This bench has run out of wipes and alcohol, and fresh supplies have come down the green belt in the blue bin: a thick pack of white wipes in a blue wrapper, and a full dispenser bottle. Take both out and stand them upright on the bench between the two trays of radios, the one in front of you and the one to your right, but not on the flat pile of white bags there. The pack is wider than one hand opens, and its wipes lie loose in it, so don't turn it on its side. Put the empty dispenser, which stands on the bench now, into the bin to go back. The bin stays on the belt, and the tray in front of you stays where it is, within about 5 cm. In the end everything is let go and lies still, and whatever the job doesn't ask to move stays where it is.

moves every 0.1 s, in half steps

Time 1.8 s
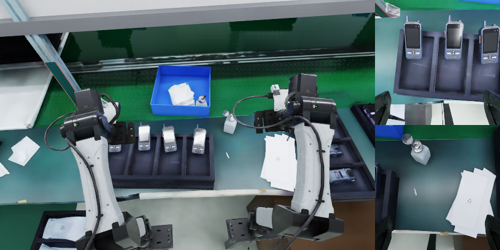C556 R561646348496588548600501506098 L434648339495589546600502506098

R498506498504498504465 L521518515500504498460
R494512498510496506465 L539534530498508498460
R492510496512494507484 L539534528498506498481
R484506503514488507500 L542526536502504498500
R483508515516484507500 L546522546508504498500
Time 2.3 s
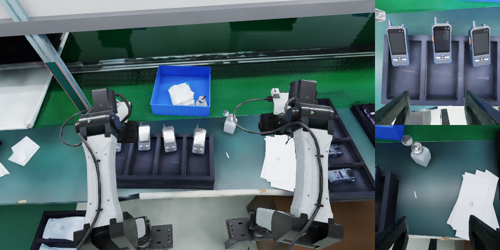C556 R562650349494586551600502507064 L442654345500588547600501499058

R479516523516482507500 L557524553508506498500
R479520525516480507500 L558528551506506498500
R477518523516480509500 L557526553508506498500
R477516523518478509500 L557526553508506498500
R475514523518478509500 L556526551508506498500
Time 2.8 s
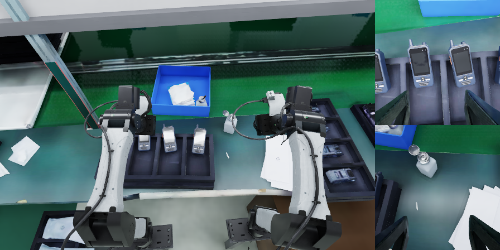C556 R560656356487580558599505516064 L455659357505585552600499491058

R475514523518478507500 L557526553508506498500
R475514523518478507500 L557526553506506498500
R475526527514478509500 L557526553506508500500
R477536529510478510500 L559526553508508500500
R478544533507478512500 L557526553508508500500
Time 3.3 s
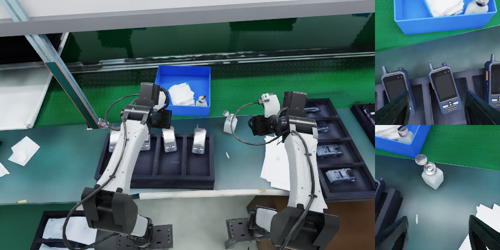C556 R557663363478574563596506526064 L469664369511581557598499482058

R477542531507478512500 L557516555510508498500
R477534527510478510500 L557508559512508497500
R477524525514478509500 L559496563516508497500
R479514517510482508500 L542484550514506497500
R479518517510482510500 L545482552514506497500
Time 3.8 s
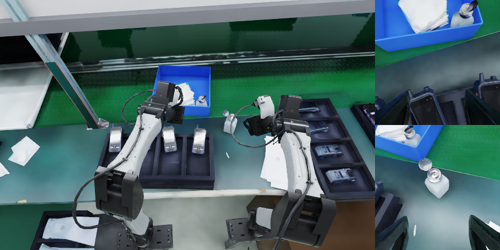C556 R555670368469569565593508536064 L480669379516579560597499476058

R479518521512482509500 L551486558516506495500
R479526523512480509500 L563494565516510495500
R477528523512478509500 L567504563512512495500
R477528523514478509500 L569502563514512493500
R477526523514478509500 L571498563514514493500
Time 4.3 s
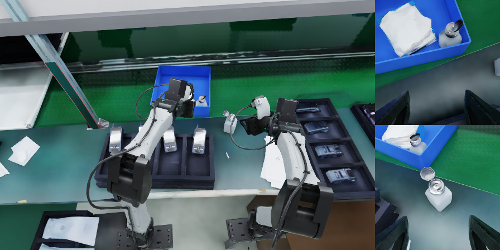C556 R553675375461562569589506545064 L492673391521574563595499469058

R481518513508482508500 L552490544512512493500
R481518513508482510500 L548496548510510494500
R479518521514480509500 L551500558512510495500
R479524521514480509500 L557506565512512495500
R477530519512478509500 L553522564508510498500
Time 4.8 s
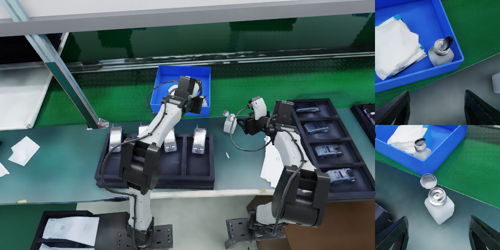C556 R551680380454555570585505552064 L500679401525572565594498465058

R477526519512478509500 L545524564508508498500
R479522517512480509500 L539518562508508496500
R480518511508482508500 L533514555508506498500
R482512507508484508500 L530506547508506498500
R484508507508486506500 L526500539508506498500
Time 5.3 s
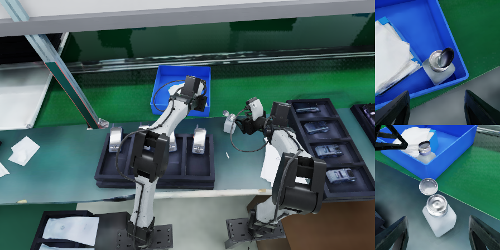C556 R549684384447549569581504559064 L505687410526572565593498464058

R486508503506488506500 L524496535508506498500
R488508501504488506500 L521492529508506496500
R490504498502490504500 L519488521508504496500
R492500496502492504500 L517484515508504498500
R490492500504494502500 L513480513508504498500
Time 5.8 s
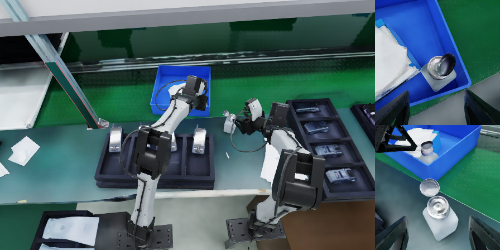C556 R548686385445547568579504561064 L507689413526571565593498464058

R488488505506494502500 L511480516508502498500
R488484509508494500500 L509480516508502500500
R488480511508494500500 L507480516508502500500
R487476513508494498500 L505480516508500500500
R487476513508494498500 L507482516508500500500
R489476513508494498500 L507482516508502500500
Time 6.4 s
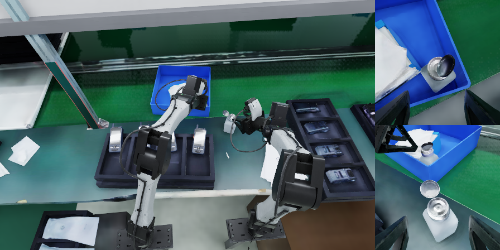C556 R548685385444547569579504561064 L507689413527571565593498464058

R491478512508494498500 L507482514508502500500
R491478512508494498500 L507484514508502500500
R491478512508494500500 L507484514508502500500
R491478512508494500500 L507484514506502500500
R491478512508494500500 L507486512
R491478512508494500500 L507486512506502500500
R491478512508494500500 L507486512506502500500
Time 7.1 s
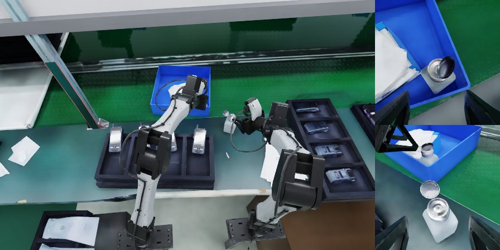C556 R548685385444547569579503562064 L507688413527571566593498464058

R491478512508494500500 L507486512
R490482508506494500500 L507486512
R490488504504496500500 L507486512
R492494500 L507486512
R494496500 L507486512
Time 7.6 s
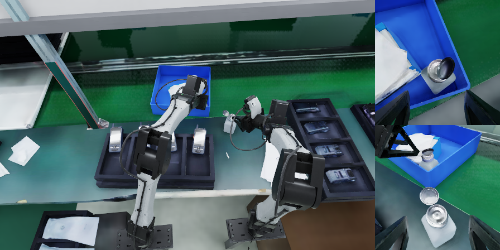C556 R547683387444546569578501563064 L507688414527570566593498464058

R496496500 L504488510
R496496500 L504492508
R496496500 L502496504
R496496500 L502496504
R498496500 L502496504
R498496500 L502496504
R498496500 L502496502
R498496500
R498496500
R498496500
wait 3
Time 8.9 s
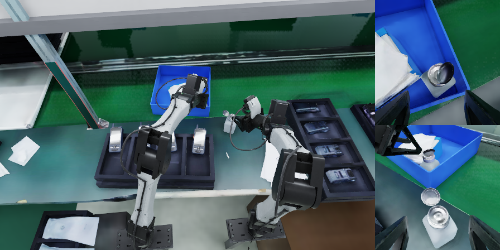C556 R546683387443545569577501563064 L507687415527569567593499463058

hold
R492528498496498500500 L502496500510500498500
R486556497492498502500 L502494500520500493500
R488560495490498502500 L495508486510500498500
R488568491486500503500 L491534482502498500500
R488566493488500503500 L496534496508498498500
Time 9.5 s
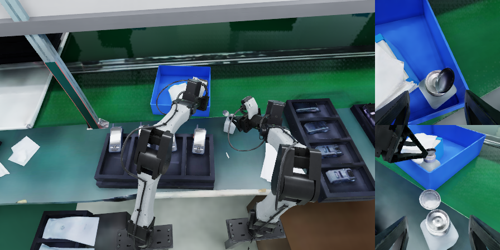C556 R544686389442543569576499565064 L509690417530561573593499463058

R486566495488500503500 L498548496506498498500
R488572493484502503500 L500560500504500498500
R488572495484504503500 L502568506504500498500
R494562490486504503500 L500570500
R498560490484506501500 L500562502494500502500
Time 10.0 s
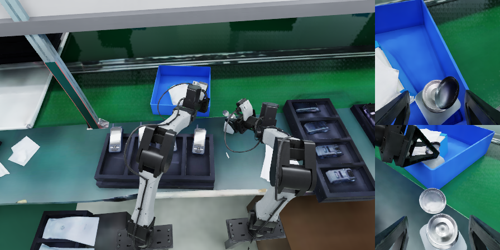C556 R541692391440543567574499567064 L510696421532553579593500463058

R500558490486508501500 L502540510496500500500
R498556492486508501500 L505524516500500500500
R501556488484508501500 L505510518
R505550486484508501500 L502502510
R505542486486508501500 L500504504
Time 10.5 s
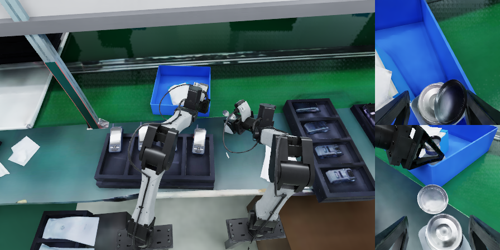C556 R540695392439543567574499567064 L512699423532552579593500463058

R508534490488508501500 L500504500
R508530492490508500500 L500504500
R508524496490508498500 L498506500
R508522498492506498500 L498506500
R508516502492506498500 L498508498
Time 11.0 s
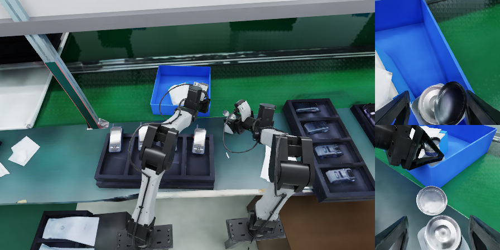C556 R540695393440543567574499567064 L512699424532552579593500462058

R508516502494506498500 L498508498
R508516502494506498500 L498506498
R508516502494506498500 L498508498
R508516502494506498500 L498508498
R508516502494506498500 L498508498
R508516502494506498500 L498508498
R508516502494506498500 L498508498
R508514502494506500500 L498508498
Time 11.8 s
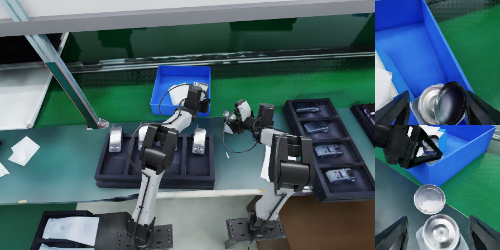C556 R540696393441544568575499566064 L512699424532552579593500462058

R506510500496504500500 L498508498
R504508500 L498506498
R504506498 L498504498
R504506498 L498504498
R502504498 L498504500
R502504498 L498504498
R502504498 L500504498
R502504498
R502504498
R502504498
R502504498
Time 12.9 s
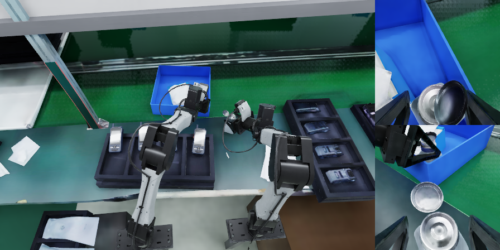C556 R541697393441544568576500565064 L512699424532552579593500462058

R502504498
R502504498498502500460 L498502500500500500460
R502504498498502500460 L498502500500500500460
R502504498498500500460 L498502500500500500463
R500504496498500500467 L498506498498498500466
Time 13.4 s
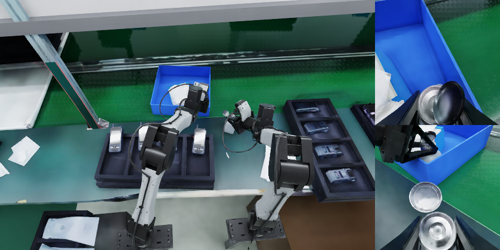C556 R541697393442545568576500565034 L512699424532552579593500462035

R500502496498500500467 L498506496498500500466
R500504496498500500467 L498506498498500500466
R514464495502500502490 L496462496502498498490
R528424493506502502490 L496416492506500498490
R540404492508500502490 L496394492506500498490
R550388502516498501490 L496374494508500496490
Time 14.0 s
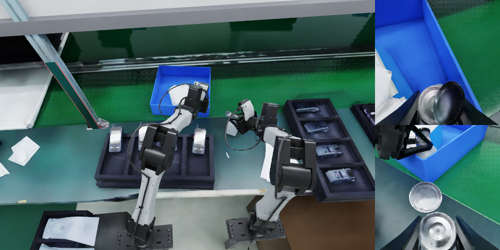C556 R545694391443549566578506562034 L511699422531557576593500462035

R551384512524496499490 L500358500514498493490
R544392508524492499490 L500344502520498491490
R524416503522490497490 L502348504524500489490
R508432502522490497490 L500356506524500489490
R496442498520490497490 L502370506522500489490
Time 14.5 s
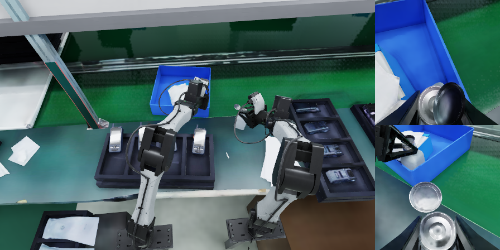C556 R552686393444547568579504562034 L511692422530558576593501463035

R496446498518490499490 L502390504520500491490
R494454500516492499490 L502410504518500491490
R492460502514492499490 L502420506516500491490
R492466502512492497490 L502426506514500493490
R494470504512492497490 L504432506514500493490
R492474506510492498490 L504438508514500493490
R492478506510492498490 L502444508512500493490
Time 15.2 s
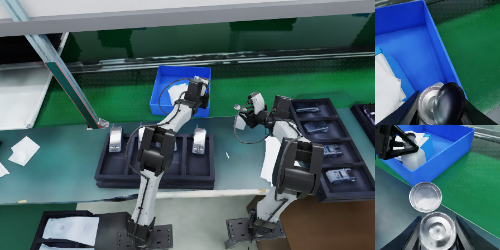C556 R552685393444547568578504562034 L511691422530557576593501463035

R490482506508492498490 L502450510512500493490
R488488507508492498490 L504452510512500493490
R490484506508492498490 L504452510512500493490
R490480506508494498490 L504454508510500494490
R492478506510494498490 L504454508510500494490
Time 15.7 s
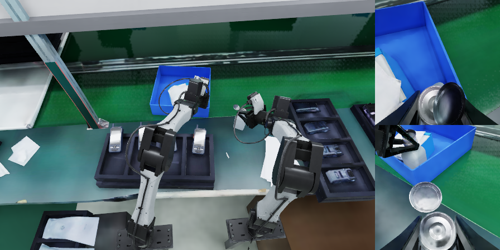C556 R551687393443547567578504563034 L511691423530557576593501463035

R492478506510494498490 L504454508510500494490
R494478506510494498490 L504454508510500494490
R494478506510494498490 L504454508510500494490
R494478506510494498490 L504454508510500494490
R494478506510494498490 L504456508510500494490
R494478506510494498490 L502462506508500496490
R494478506508494500490 L502472502506500496490
R494482504508496500490 L502474500
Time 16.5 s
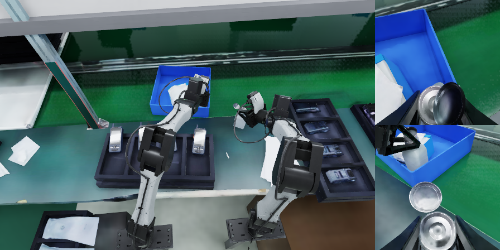C556 R552685394443546568577502563034 L511689424531554578593501463035

R494488500504496502490 L502476500
R492492496 L500478498
R492494496 L500478498
R492494496 L502478498
R494494496 L502478498
R494494496 L500478498
R494494496 L500478498
R494494496 L500478498
R494494496 L502478498
R494494496 L502478498
R496494496 L500480498
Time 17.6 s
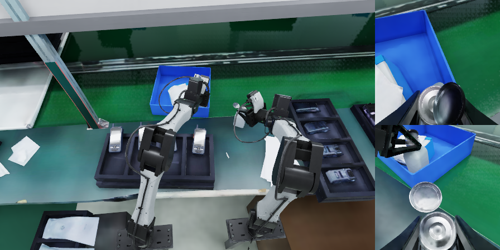C556 R551684394443545568577501564034 L512688424531554578593500463035

R496496498 L500480498
R498496498 L500478498
R498496498 L500480498
R498496498 L502480498
L502480498
L502480498
L502480498
L500480498
R500496500 L500480498
R500496500 L500480498
R500496500 L500480498
R514478495504500500490 L498452496
R526460491506502500490 L498424494506500498490
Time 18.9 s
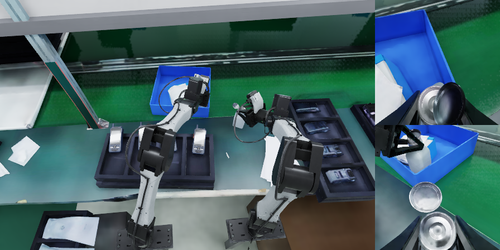C556 R550684394441546566576503565034 L511688423531555578593500463035

R540442490510502500490 L498396496510500496490
R550426490514504499490 L498380498514500495490
R558430493514512495490 L502380492510502496490
R560444493510518494490 L505390486506506496490
R556462493506520494490 L509408486504506496490
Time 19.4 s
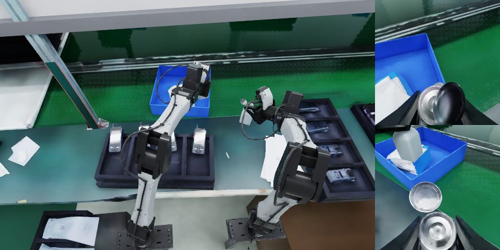C556 R558675392444543570578501562034 L512668422533551579592499462035

R554482493502526496490 L516438461502508498490
R552498492498530498490 L521466437500510500490
R547508488496530500490 L523486427496510502490
R545518484492532502490 L526504421494512502490
R545520486492534502490 L526520419494512502490
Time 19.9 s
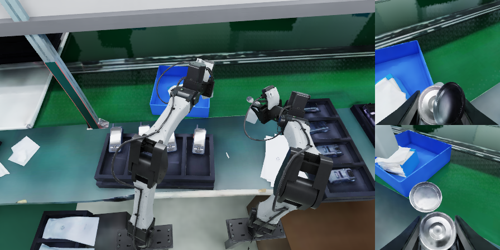C556 R563672392453542577585498553034 L515658410538549578590499457035

R545516486492534502490 L524530413494512504490
R547512486492536502490 L524528411494510504490
R549512488494538502490 L522524409496508504490
R549514488494538502490 L516520417498506506490
R549516488494538502490 L514522419496506506490
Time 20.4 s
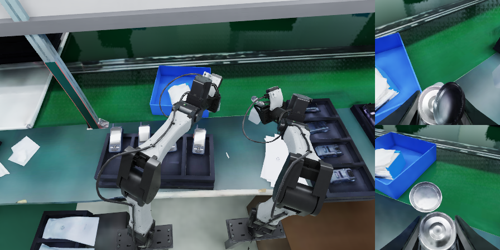C556 R568672391464542583592498540034 L521658392545549574586498448035

R549516488494538502490 L514526421496506506490
R551514488494538502490 L514530421496506506490
R543514488494536502490 L516530419496506504490
R535512488494534502490 L516530419496506504490
R529514489494534502490 L516530421496504506490
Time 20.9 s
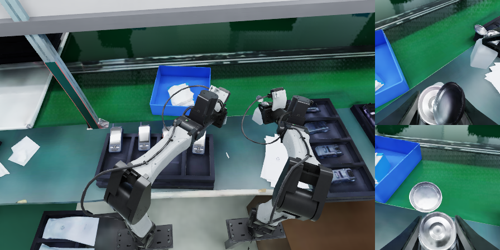C556 R572672391477543587597499526034 L527658374552549570581499441035

R535512488496534500490 L516530421496504506490
R535512488496534500490 L516530421496504506490
R539512488496536500490 L512532423494504506490
R539512488496536502490 L512536425496504506490
R541512488498538502490 L512542423496504506490
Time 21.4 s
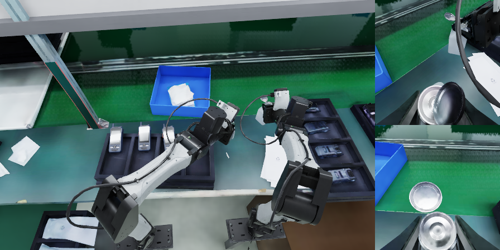C556 R577671390490543590599499511034 L533658356558548566576498435035

R541510488498536502490 L513548427494504508490
R541512486496538502490 L511566437494502508490
R543510484498538500490 L508582448496500508490
R541510484498536500490 L502590456494498510490
R539510484498534500490 L497604474493496514490
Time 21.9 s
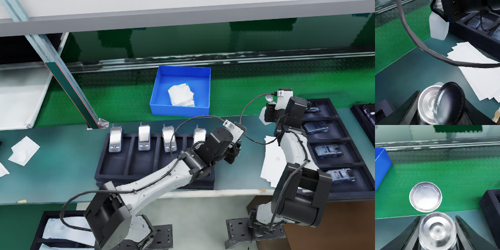C556 R581671390503544590600500497034 L537666343562548562572498430035

R535510484498530500490 L493606488493494514490
R531510485498528500490 L492616496493494514490
R531508485500528500490 L492632496491496518490
R525508485500524500490 L490646496489496521490
R523508485500520500490 L488652497489496521490
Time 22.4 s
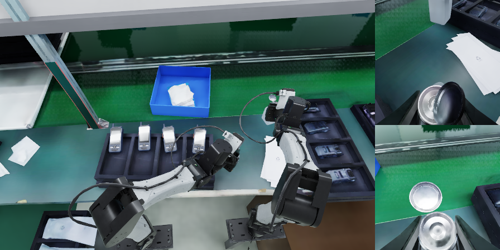C556 R584671390511544589599500487034 L538680342562548562572498430035

R519510485500516500490 L486632497491496518490
R517510485500514500490 L482624495491496516490
R515510485498512500490 L482614493493496516490
R515510485498512500490 L482610493493496516490
R515510485500512500490 L480606493491496516490
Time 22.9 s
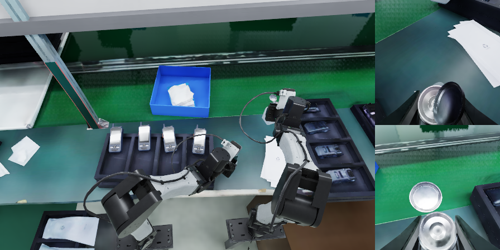C556 R584671390512544589599500486034 L538693342561549562572498430035

R515508485500512500490 L480596493491496516490
R515510485498512500490 L480582493493496516490
R515510485498512500490 L480570493493496514490
R515508485500512500490 L482560493493496514490
R516510489498512500490 L484552497495496514490
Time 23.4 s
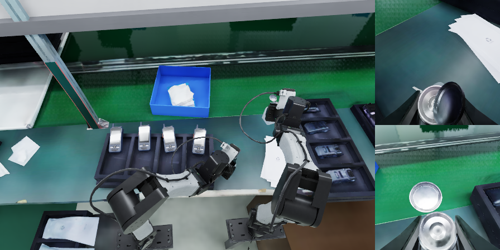C556 R584671390512544589599500486034 L538697342561549562572498431035

R518512493498512500490 L488546499495496512490
R518514495498512500490 L490542500495496512490
R520514499498512500490 L494538502496496510490
R520516503496512500490 L496532504496496508490
R520518503496512500490 L498530506498496508490
R520516503496512500490 L498530506498496508490
R520510503498512500490 L498530506498496508490
R520506501500512500490 L496530504496496510490
R520506501500512500490 L496530504496496508490
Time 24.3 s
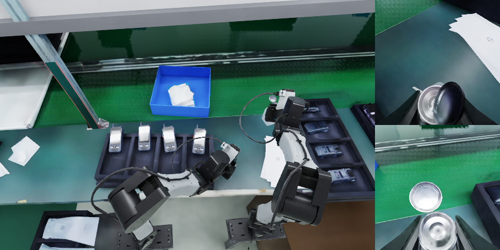C556 R584672390512545588599500486034 L538698342561550562572498431035

R520506501500512500490 L496526504498496508490
R520506501500512500490 L496522502498496506490
R520506501500512500490 L496522502498498506490
R518506501498510500490 L496520502498498506490
R514504499498508500490 L498520502498498506490
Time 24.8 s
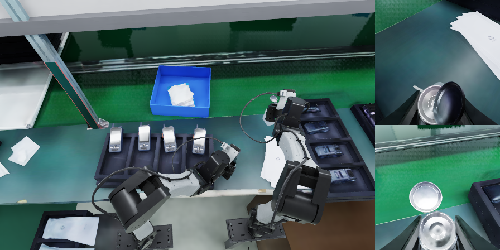C556 R586673390515545588599500483034 L538698342560550562573499431035

R510500500 L498520502498498506490
R508498500 L496520502498498506490
R506498500 L496520502498498506490
R504498500 L498520502498498506490
R504498500 L496520502498498506490
R504498500 L496520502498498506490
R504498500 L498520502498498506490
R504498500 L498520502498498506490
R504498500 L496520502498498506490
L496520502498498506490
L498520502498498506490
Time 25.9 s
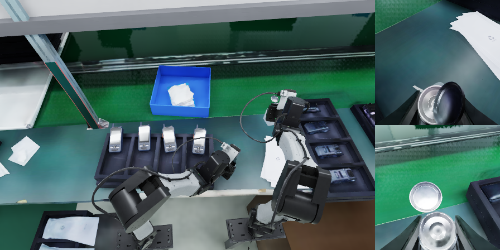C556 R586673390516545588598500481034 L538698342560550562573499431035

L498520502498498506490
L498520502498498506490
L498520502498498506490
L498520502498498506490
L496516502
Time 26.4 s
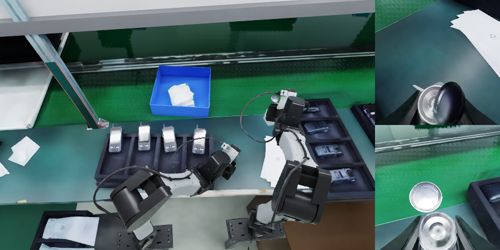C556 R587673390517545588598500481034 L538699343559551562573499431035

L496512502
L496510500
L496510500
L496510500498498504530
L496510500498498502530
L496510500498498502525
L494514498
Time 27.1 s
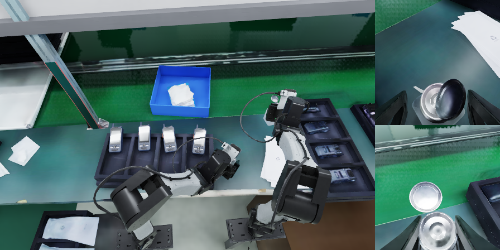C556 R587673390517545588598500481034 L538699343559551563573500432064

L494516498
L496516498
L496516498
L475500479
L456482462
L450476454
R482498497 L458458464
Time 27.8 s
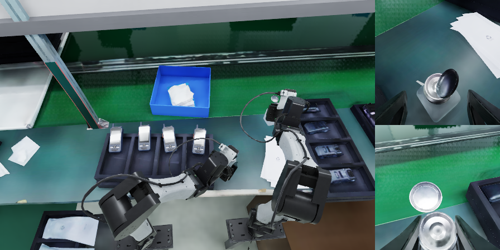C556 R587673390517546587598500481034 L535694339559550563573500432064

R466496494500496500490 L469456473500500500500
R449494490 L475448479
R439490487502492500490 L481432483502500496500
R430478491506492500490 L476422497502498494500
R424474498506492500490 L466418508502494494500
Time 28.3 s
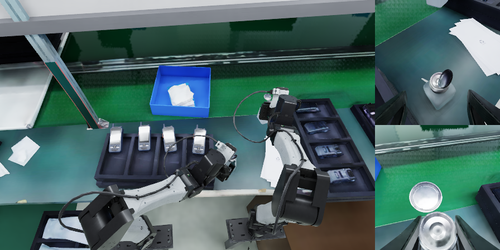C556 R577671392513544589599500486034 L530683336558551563573500432064

R416476502506492500490 L459422514498494494500
R436478501504494500490 L463440516498496496500
R440488503502496500490 L459458526498494496500
R436496509500496500490 L452476534496494498500
R421506514498492500490 L442484543494492500500
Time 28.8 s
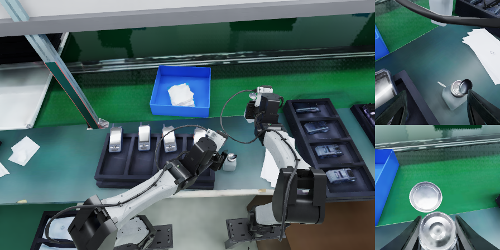C556 R562670394507545589600500492034 L521673342553552567579498439064

R437512513496494500490 L455484532496496500500
R444512509496496500490 L463496532494498502500
R444502509498496500490 L464510534492498504500
R434492511502494500490 L458524542488496507500
R430490509502494500490 L458538544486498509500
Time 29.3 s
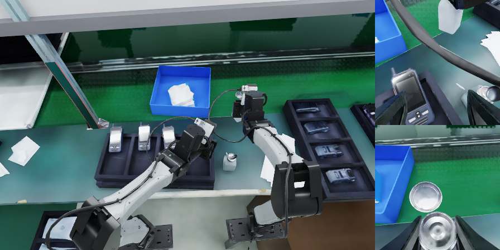C556 R549672396502547588600500498034 L512673352547556569584497445064

R424494510502494500490 L452534548486496509500
R420494512500494500490 L446522553488496507500
R415494514500492500490 L443512555490494504500
R442496509 L462510536492498502500
R445496515502496500490 L464514534492500502500
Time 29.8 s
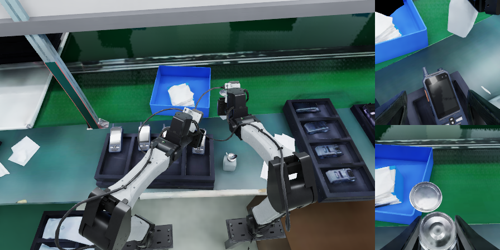C556 R533671399496547588600500505034 L501675363539561569588497453064

R441496525502498498490 L458514540490498502500
R423496532504494500490 L442516553490494502500
R443498521 L460514536492498502500
R453496532504496500490 L462514534492498502500
R456488550508498502490 L458514538490498502500
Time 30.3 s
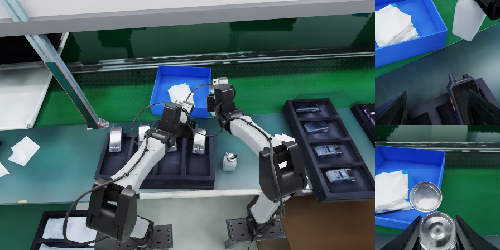C556 R522670406493546589600499508034 L491676373534564569591497459064

R443486563512496501490 L444514551490494502500
R452492544508496502490 L458516536490496502500
R470496549506498500490 L460514536492496502500
R485494565508498502490 L456514540490496502500
R490496581510498502490 L444514553490492502500
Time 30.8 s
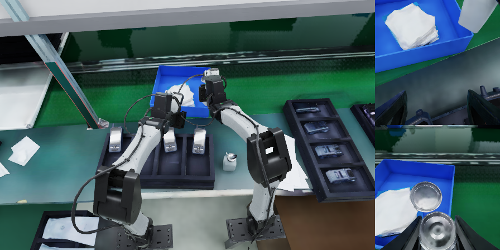C556 R514669419491540591600500510034 L481676384527567569594497467064

R493502560506498502490 L456516538492496500500
R499504562506498500490 L456516538492496500500
R495498570508496500490 L452516542490496500500
R492500582508496498490 L441516555490492502500
R495506556504494498490 L456518536490496500500
